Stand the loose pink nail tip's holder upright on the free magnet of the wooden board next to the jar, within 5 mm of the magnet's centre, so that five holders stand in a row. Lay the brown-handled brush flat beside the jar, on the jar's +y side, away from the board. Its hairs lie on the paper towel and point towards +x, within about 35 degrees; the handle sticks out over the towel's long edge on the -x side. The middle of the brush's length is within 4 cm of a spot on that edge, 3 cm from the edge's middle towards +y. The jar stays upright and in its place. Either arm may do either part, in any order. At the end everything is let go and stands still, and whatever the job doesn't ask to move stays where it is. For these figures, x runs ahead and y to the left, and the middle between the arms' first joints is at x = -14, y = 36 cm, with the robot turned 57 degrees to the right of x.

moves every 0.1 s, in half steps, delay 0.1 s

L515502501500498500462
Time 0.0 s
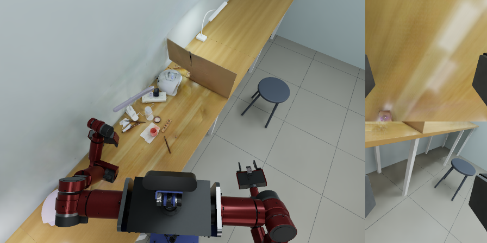C561 R604802346503535594596473507078e599772212 L393803375502600500600498494078e388782330

L528504504500496500462
L561510508500492500479
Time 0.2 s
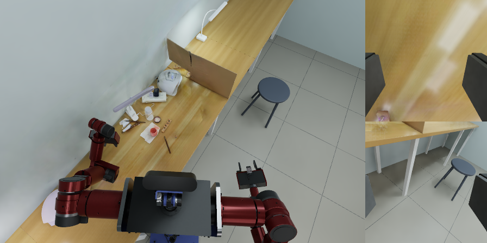C561 R604802346503535594596473507078e599772212 L396804375501600500600499495044e390782330

L591514513500488500500
L613516513500486500500
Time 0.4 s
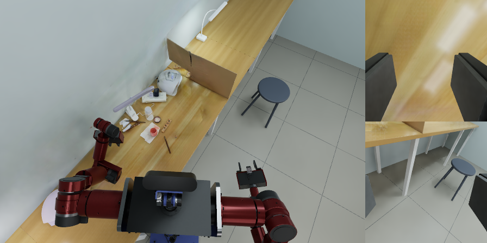C561 R604802346503535594596473507078e599772212 L409806377501600500600499502042e398782330

L624518515500484500500
L627518514498484499500
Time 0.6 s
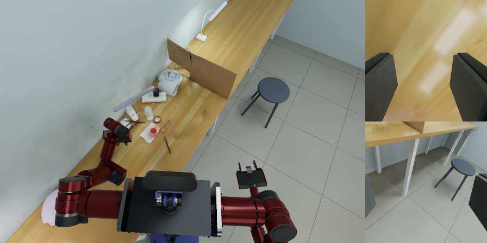C561 R604802346503535594596473507078e599772212 L418807379501600501600499507041e404781330

L628518512498484499500
L627516514500484500500
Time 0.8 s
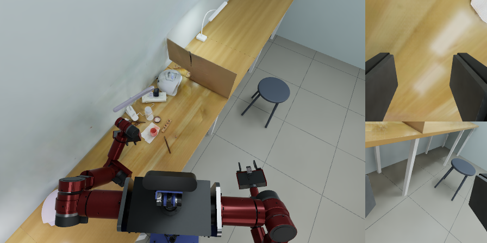C561 R604802346503535594596473507078e599772212 L432810380501600500599499514041e413779330

L628516515500484500500
L627516514500484500500
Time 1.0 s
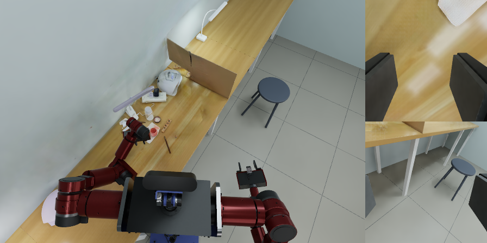C561 R604802346503535594596473507078e599772212 L446812382500600500598499521041e421776330

L627516514500484500500
L619514515500486500500
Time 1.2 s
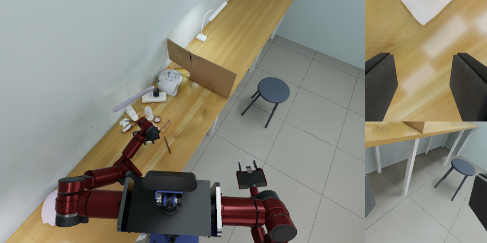C561 R604802346503535594596473507078e599772212 L459814384500600500596500528041e428771331

L611510513500486500500e541434529
L581506510499490502500e522442530
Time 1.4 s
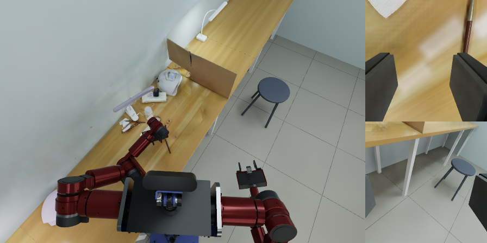C561 R604802346503535594596473507078e599772212 L472816385501600500594499533041e432765333

L547502510501494503500
L529500505
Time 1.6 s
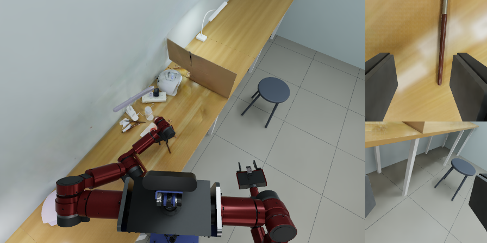C561 R604802346503535594596473507078e599772212 L478817386500600500594500535041e435759336

L517500502
L508500502e492490514
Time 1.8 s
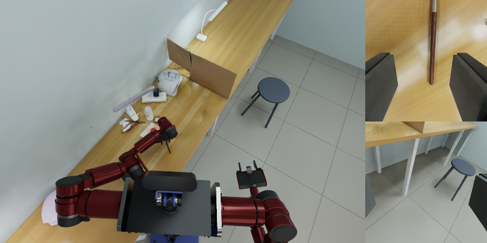C561 R604802346503535594596473507078e599772212 L480817386500600500593500535041e435758337

Le489496512
L494500503
